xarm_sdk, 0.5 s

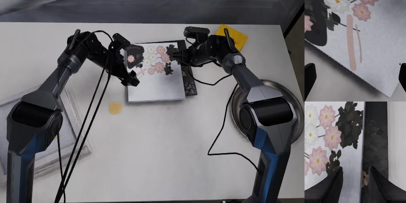R 514 -173 80, 37 26 -89, 6 -96 -26, 31. L 469 35 76, 6 -49 -87, -78 -57 27, 100. Camera 1 3 860, 42 -6 -91, -5 -100 4
right.set_servo_cartesian([514.3, -172.7, 79.9, -163.9, -22.1, -2.6])
right.set_gripper_position(267)
left.set_servo_cartesian([469.3, 35.3, 76.1, 163.0, -24.5, -46.5])
left.set_gripper_position(850)

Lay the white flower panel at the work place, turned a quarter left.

right.set_servo_cartesian([515.1, -171.3, 74.0, -163.4, -21.6, -3.1])
right.set_gripper_position(252)
left.set_servo_cartesian([469.3, 33.0, 73.2, 163.6, -24.4, -47.1])
